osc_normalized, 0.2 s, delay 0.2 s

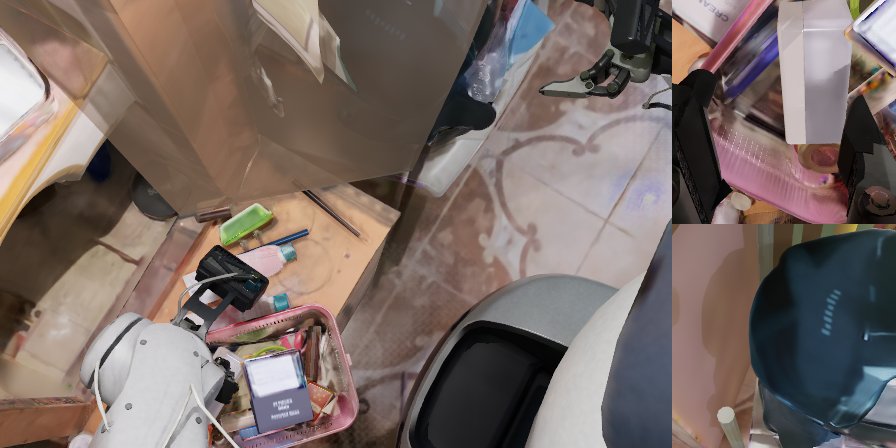R 251 -351 158, 93 25 -28, 27 -96 3, 121. L 412 142 94, 1 -7 -100, -100 8 -2, 48. Camera 280 82 1078, 8 -15 -99, -88 -48 0

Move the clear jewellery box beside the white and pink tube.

[0.000, 0.000, 0.000, 0.000, 0.000, 0.000, -1.00, 0.002, -0.008, -0.011, 0.000, 0.000, 0.000, 0.18]
